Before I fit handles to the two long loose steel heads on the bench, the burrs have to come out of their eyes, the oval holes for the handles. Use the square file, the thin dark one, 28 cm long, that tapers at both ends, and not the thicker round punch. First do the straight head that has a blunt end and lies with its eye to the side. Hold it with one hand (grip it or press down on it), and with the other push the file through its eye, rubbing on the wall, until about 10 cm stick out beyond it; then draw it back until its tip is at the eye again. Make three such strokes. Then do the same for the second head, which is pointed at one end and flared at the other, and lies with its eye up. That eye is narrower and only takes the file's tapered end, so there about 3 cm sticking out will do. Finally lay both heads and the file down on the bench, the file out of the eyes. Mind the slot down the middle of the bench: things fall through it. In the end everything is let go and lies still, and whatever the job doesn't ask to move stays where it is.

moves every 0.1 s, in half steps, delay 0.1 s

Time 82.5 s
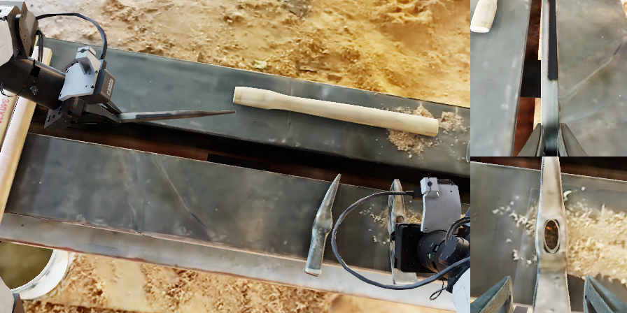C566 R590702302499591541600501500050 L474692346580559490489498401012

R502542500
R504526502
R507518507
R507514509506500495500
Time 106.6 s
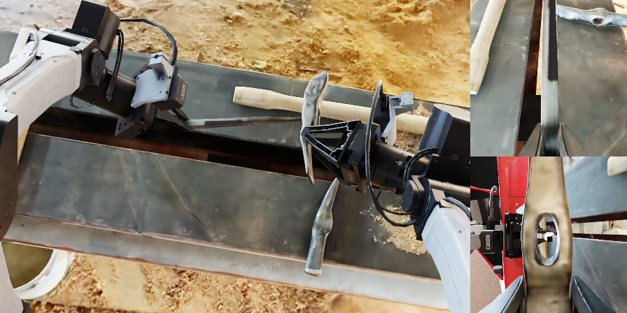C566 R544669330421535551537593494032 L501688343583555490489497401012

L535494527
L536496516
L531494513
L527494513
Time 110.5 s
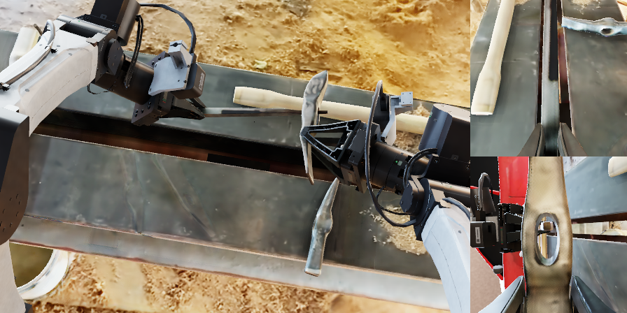C566 R544669331421535551537593494032 L506685346583555490487502401012

R506502501 L470524501490496501490
R506502501 L480522498488498501490
R504502502 L499514494488496499490
L515508492488496499490
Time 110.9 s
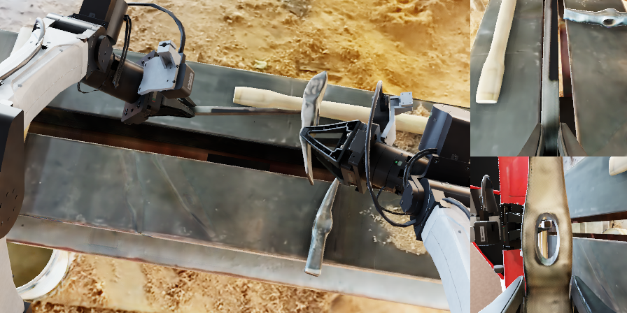C566 R544669330421535551537593494032 L503686347583556491487503401012

L529500491488496499490
L541494488488496499490
L545490485488496499490
R494498501 L545486485490496499490
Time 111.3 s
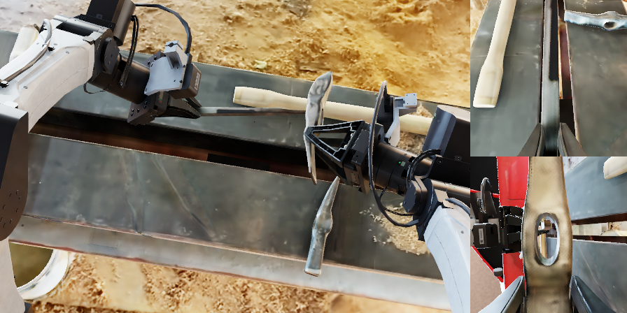C566 R545670331422535552537592493032 L506686347582556490487502401012

R494498499 L541482486492496499490
R494496499 L533480489494496499490
R492496499 L521482492496496498490
R492494499 L515482492
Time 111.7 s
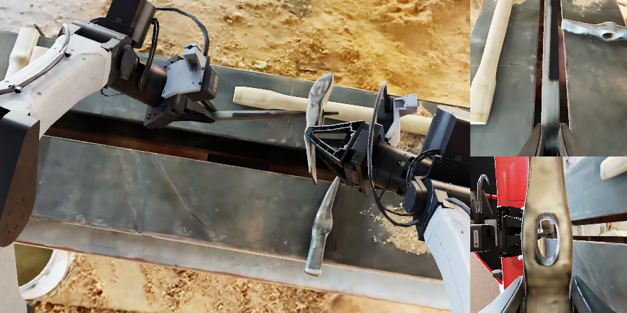C566 R546670331423536553538592492032 L512686345582556489487499401012

R494494499 L510486495
R496496498 L508486495
R496496498 L494492501
R496496498 L482498504
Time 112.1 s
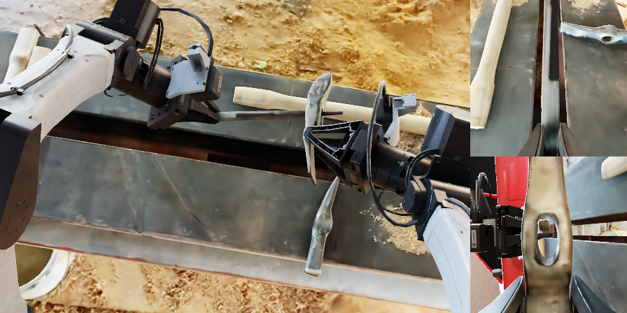C566 R545670331423536552538592492032 L513685345582556489488498401012

R496496498 L469504507
R498496500 L457510508
R504498500 L451514509
R508500501 L445520512494496499490
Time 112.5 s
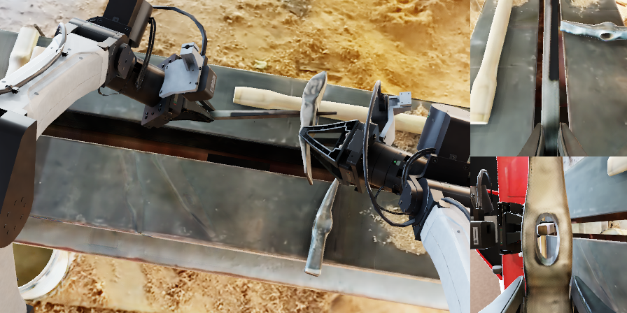C566 R543669330421535551538592494032 L510685345582556489486500401012

R510502503 L451524509494496499490
R510504503 L456524506492496499490
R508504503 L470522501490496499490
R508504501 L482518498488496499490
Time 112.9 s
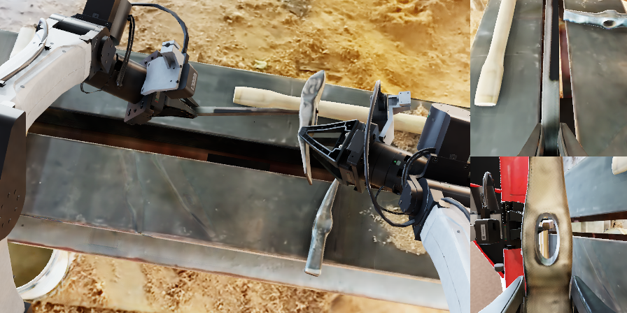C566 R543669330421534550537593495032 L504686347582556491487503401012

R508504503 L501512494488496499490
R506504503 L515506490486496499490
R504504502 L529498487486496497490
R502504502 L541492486488496497490
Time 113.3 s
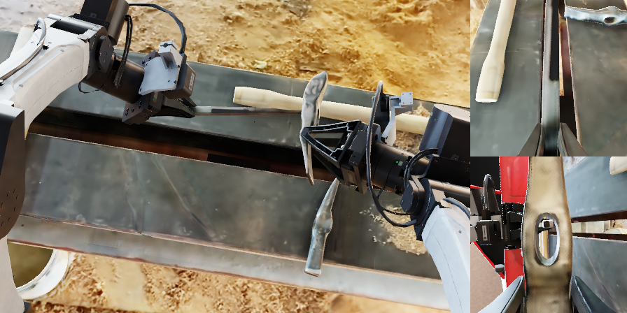C566 R545669330421534551536593494032 L504687347582557491487503401012

L547488483488498497490
R494500501 L547482483490498497490
R492498499 L543480484492496497490
R492496499 L535478486494496497490
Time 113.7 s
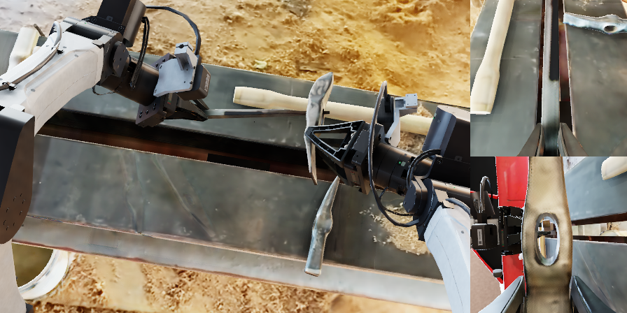C566 R546670331423536553538592492032 L509687346582557490488500401012

R492496499 L525478489496496496490
R492494499 L515482492496498496490
R494494499 L509484493
R496494498 L507486493
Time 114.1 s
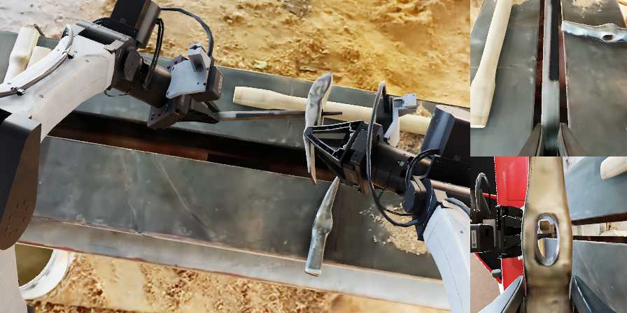C566 R545670331423536552538592492032 L513685345582557489488499401012

R496494498 L496492498
R496496498 L484496502
R496496498 L470502505
R498494498 L459508508
R502496500 L451512509
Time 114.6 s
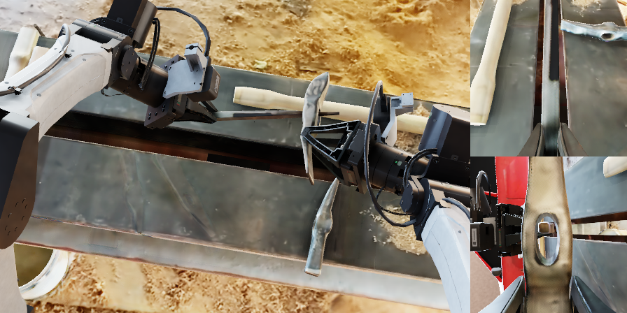C566 R544670330422536551538592493032 L511685345582556489487499401012

R508498501 L447518511496496496490
R510500503 L453522509494496499490
R510504503 L458524504492496497490
R508504503 L472522501490498497490
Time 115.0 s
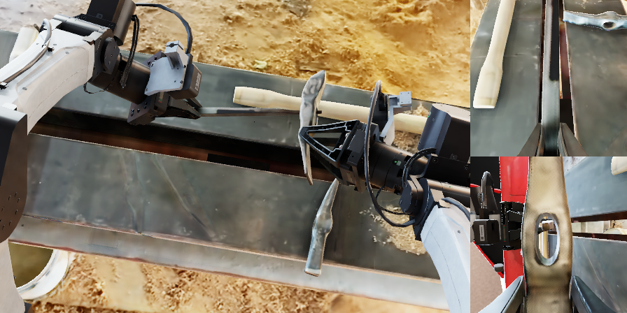C566 R543669330421534550537593495032 L505686347582556491487503401012

R506504501 L479518496488498497490
R506504503 L486516481486496497490
R506504503 L487514469486496497490
R504504504 L479516468486496497490
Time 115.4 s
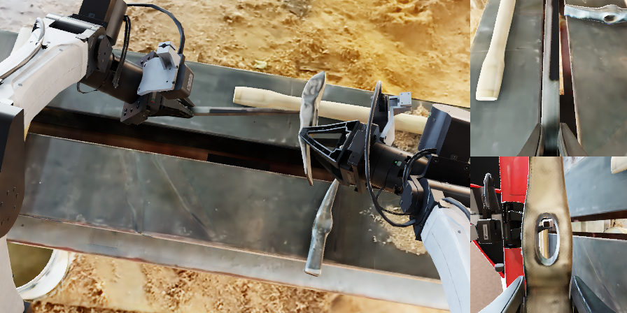C566 R543669330421534550536593494032 L502687347582556491487503401012

R505500506 L471512469488498497490
R505498508506502497490 L467506475492500499490
R503498508 L468504477492500497490
R503498506 L471504475492502497490
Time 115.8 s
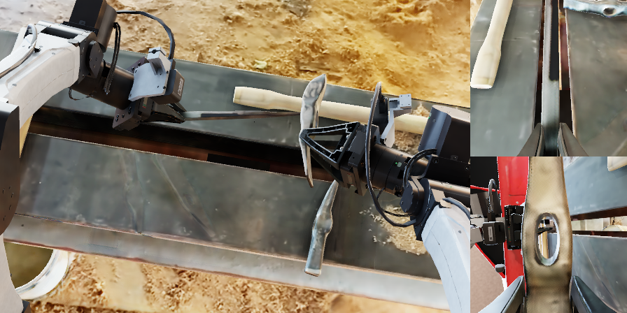C566 R544670330421535550536593492032 L498690348582557493490502400012

R503498506 L479502468489504495490
R503500506 L488502461489508493490
R502500504 L492502459489508493490
L490504459487508493490
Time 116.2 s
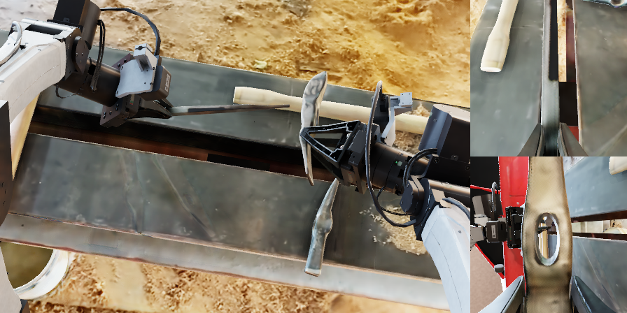C566 R544669330421534551537593494032 L494691349581558495492503400012

L494504458487508493490
R502504500 L500504458487508491490
R502504500 L504502459487508491490
R502504500 L506502459485508491490
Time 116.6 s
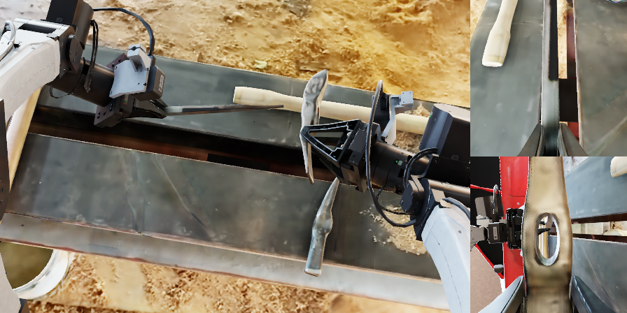C566 R544669331421534551537593495032 L492691349581558496492504400012

R502504500 L506502459485508491490
R502504500 L506502459485508491490
L506500463487506491490
L507498473489504491490
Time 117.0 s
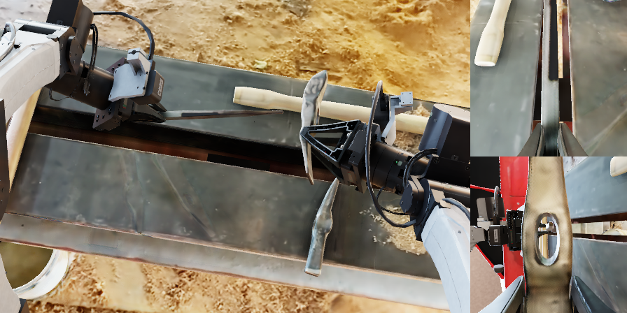C566 R544669330421534551537593495032 L492692347581558493490502400012

L509494485493502493490
L507492493497502494490
L506496497
hold
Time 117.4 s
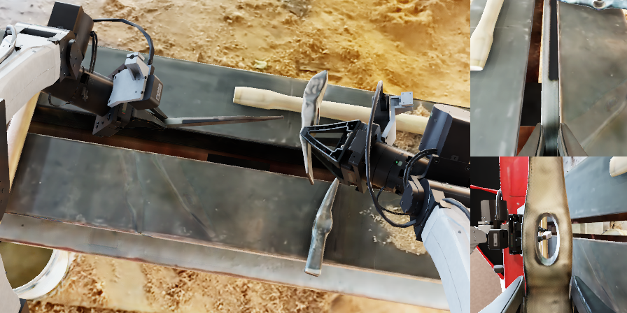C566 R544669330421534551537593495032 L492691344583555490489498401012

hold
hold
hold
R513512491497500490490 L468496505500496502490
R528522481498500478490 L441492508498494502490
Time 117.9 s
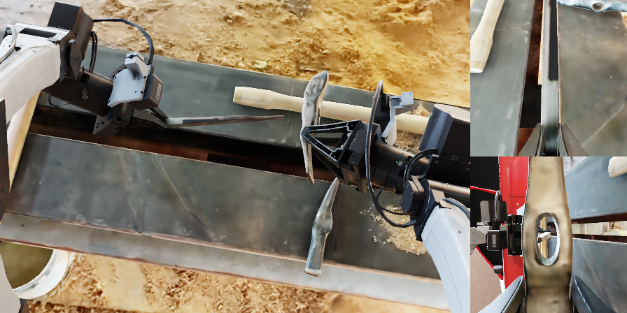C566 R544670330422535551538593494032 L492691344583555490489498401012

R528520481498498478490 L443492508
R532518481501496472490 L440490506498488504490
R534512478505492467490 L448494499497484506490
R542516474504492461490 L453498489493472511490
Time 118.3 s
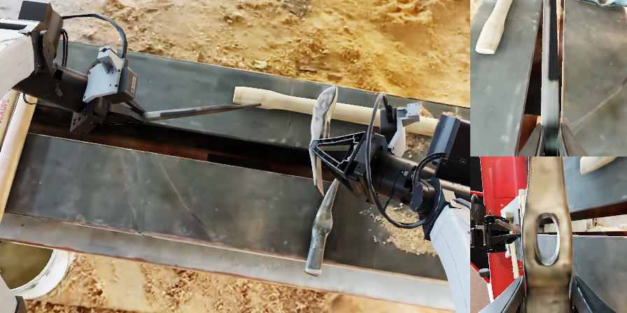C566 R549675327426544551546588490032 L483690346584555494495497400012

R545522469502490460490 L454496483493462515490
R545524465500490458490 L455492489496454519490
R545524465500488458490 L458494500498448522490
R544524463500488458490 L455502509498446522490
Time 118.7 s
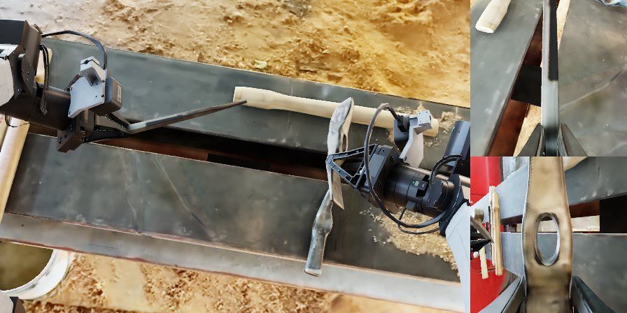C566 R557679324435558549562578491032 L478690340582557504511490401012

R546522463500488458490 L453508511496442522490
R546520463500490458490 L449506515496440524490
R547520465500490458490 L448504517496440524490
R546524463498490458490 L448502517498438524490
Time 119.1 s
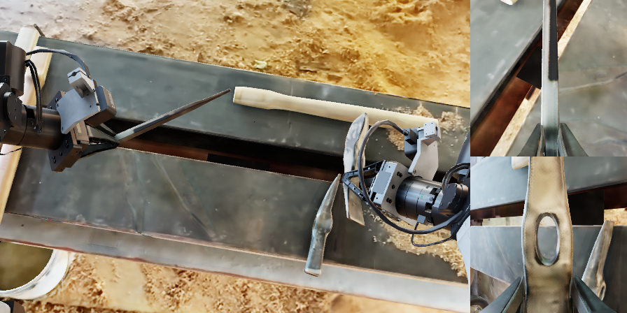C566 R565684319447570548577564492032 L473691335574565518535486407012

R546530459496490458490 L446504518498438524490
R546538455494490460490 L443504516498436524490
R545542453490492461490 L442502518498436524490
R545540453490492461490 L442500518500436524490
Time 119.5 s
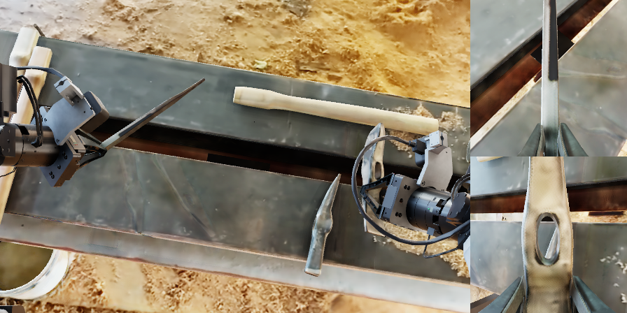C566 R573688315461579547588547495032 L468692333562572531559484421012

R548538455492492459490 L440500518501436526490
R548536457492492459490 L440500518501436526490
R552536460494492458490 L439498516503436526490
R553536466494492458490 L437498516503436526490
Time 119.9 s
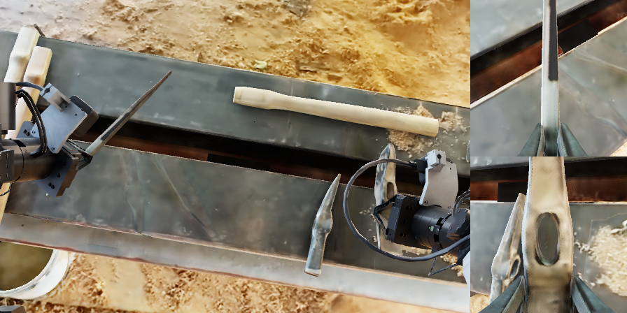C566 R580694308477587544596527496032 L462694330544580541580486442012

R553538468496494460490 L437498514503436526490
R546540473496494464490 L441510516505440526490
R542542476497494466490 L443522516504446524490
R535542484497496472490 L450540519508456521490
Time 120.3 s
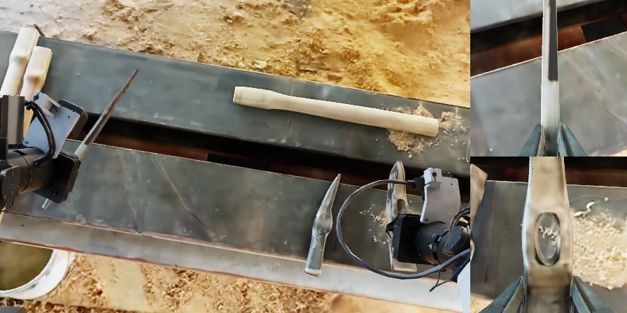C566 R586700304489590542599513497032 L458697327529585544591490459012

R531538489498496476490 L457540531514466519490
R526530495498498482490 L464532540520474516490
R520528498499498486490 L470522545522480514490
R514528499497500492490 L475510551523484512490
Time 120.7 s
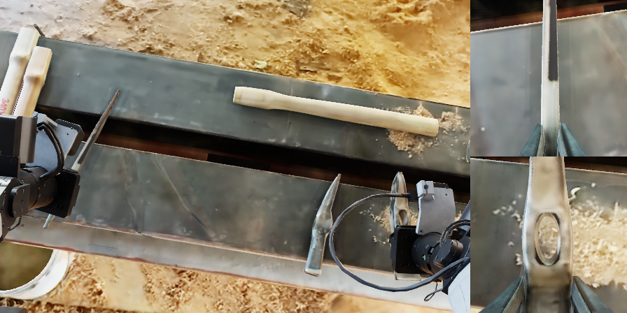C566 R589705302497591542600504499032 L455707324521589541595491470012

R510528497495500494490 L477504551525486511490
R508526495496500496490 L477502549523488512490
R506522495 L478502542521488512490
R506522495 L478504538519488512490
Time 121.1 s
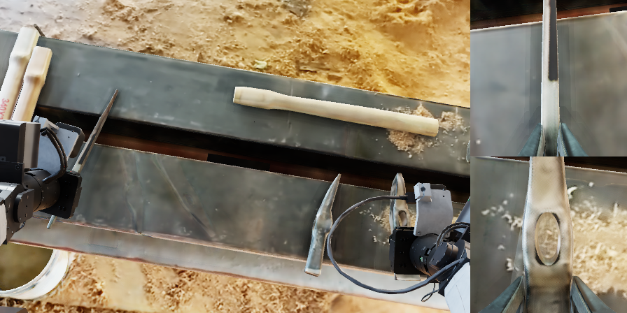C566 R590708303498590543600502500032 L455710326520588544596492472012

R504522496494500497490 L477506534517488512490
R503522494494500499490 L477508531515488512490
R503520494494500499490 L477506527513488513490
R503518494494500499490 L476504523511488513490
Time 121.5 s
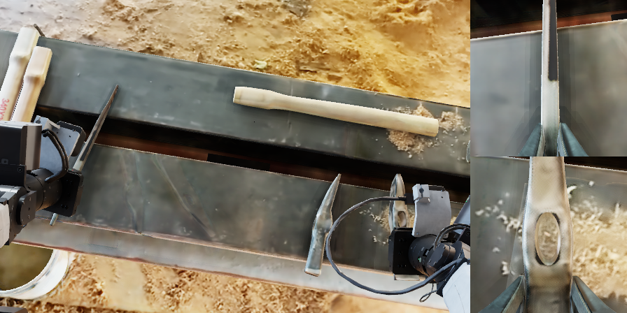C566 R590710303499590543600501500032 L455712328521586547596493471012

R501514492 L476502519509488513490
R501512492 L476500519507488513490
R501512490494502499490 L476500517507488513490
R501512492494502499490 L476500517507488513490
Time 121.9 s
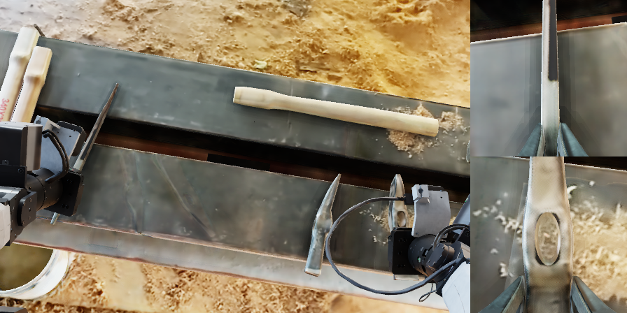C566 R590710303499590543600501500032 L455712328521585548596493472012

R501512492 L475500515507490513490
R501508494 L477498512505490512490
R500504496 L483498510505494510490
L489498507503496506490
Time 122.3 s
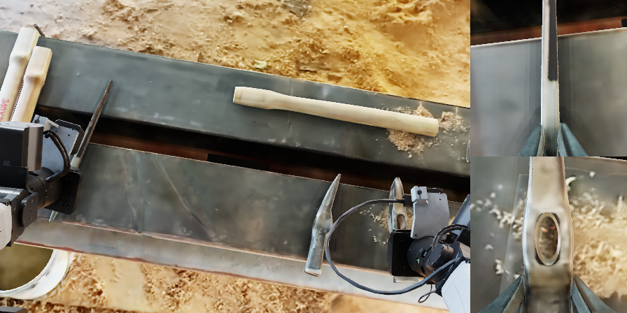C566 R591712302500591541600501499032 L453713329516585550597497474012

L495498507
L498498504
L500498502
hold
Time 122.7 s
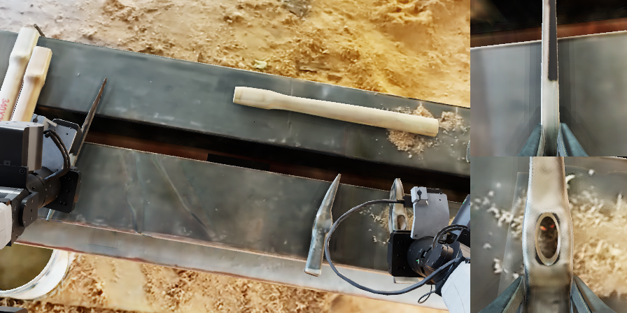C566 R591712302500591541600500499032 L452713330513585551597499476012

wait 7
R500500500500500500521 L500498502502500500518
R500500500500500500521 L500498502502500500518
R500500500500500500519 L500498502502500500515
R495502494
R493504491
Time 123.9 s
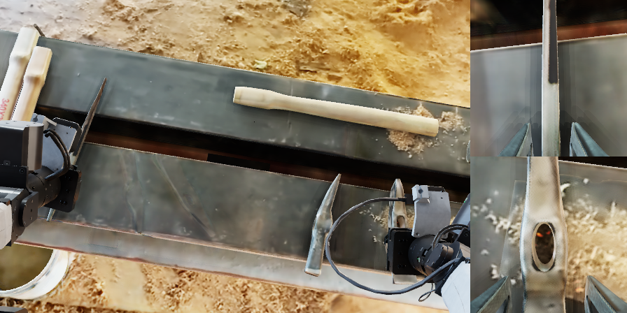C566 R591711303501591542600499499052 L452712330513585552597499476028

R495504490
R495466490 L500464498
R495430490 L500426498
R498396496 L500394500
R498388496 L501388494
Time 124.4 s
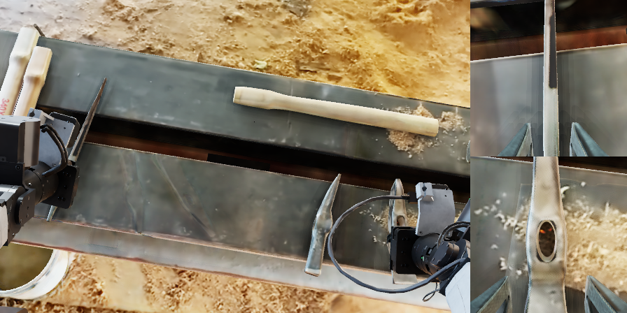C566 R592702304502590544600498499052 L452701333514581556597500476028

R490398485490500505500 L500406478486500501500
R485408475487500507500 L497418466480500502500
R485444473487500509500 L497454466480500502500
R485478475487500507500 L497486468482500502500
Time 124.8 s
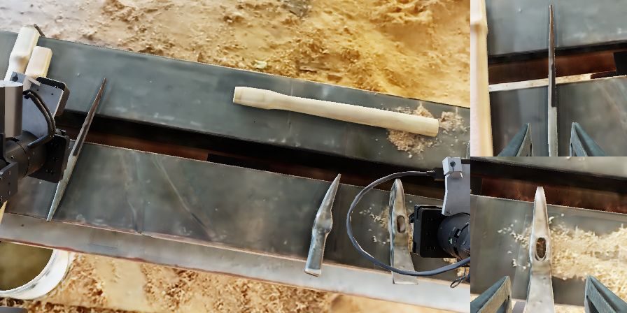C566 R593685305503589546600497499052 L452685335514580558597501476028

R486506477489500507500 L497514468482500502500
R490508485490498505500 L498516476486500501500
R495504492494500503500 L499510486492500501500
R498504496 L499506490494500501500
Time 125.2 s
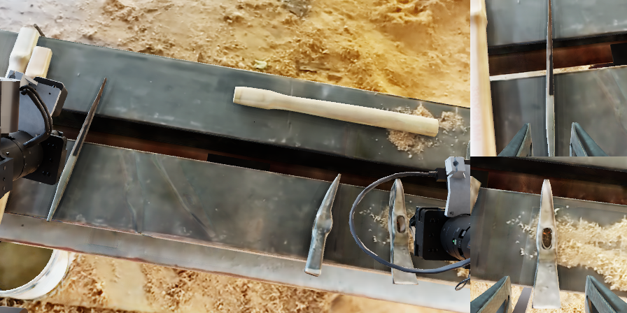C566 R591684303501591542600500499052 L452684332513583553597500476028

L499504494
L500502496
hold
hold
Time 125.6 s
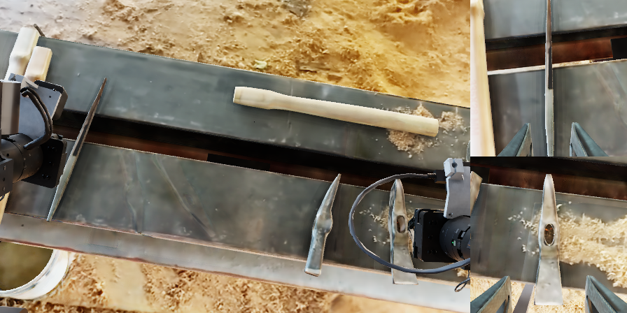C566 R591685302500591541600501499052 L452685330513585551597499476028

L500498504
L500498504
L500498504
hold
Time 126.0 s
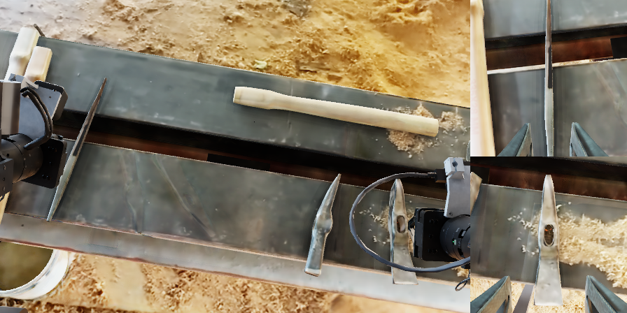C566 R591684302500591541600500499052 L452685330513585551597499476028

hold
hold
hold
hold
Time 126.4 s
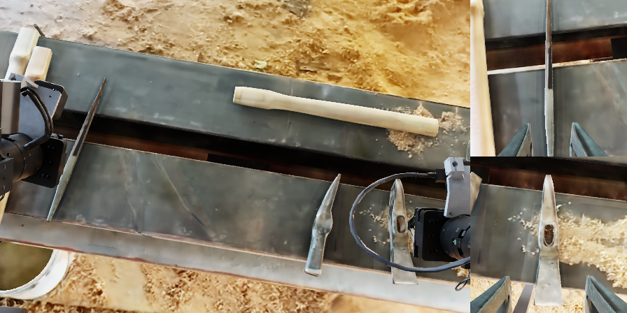C566 R591684302500591541600500499052 L452685330513585551597499476028

hold
hold
hold
hold
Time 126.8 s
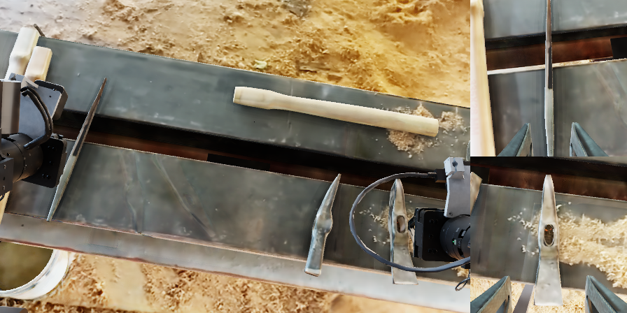C566 R591684302500591541600500499052 L452685330513585551597499476028

hold
hold
hold
hold
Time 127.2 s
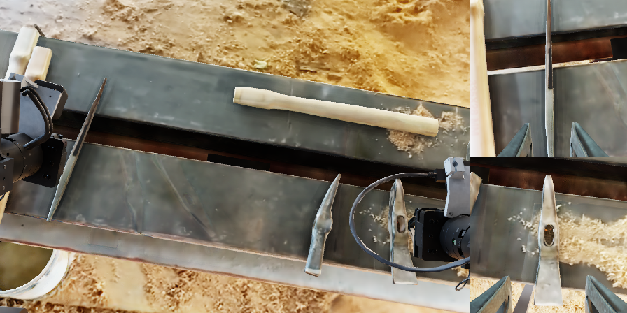C566 R591684302500591541600500499052 L452685330513585551597499476028

done
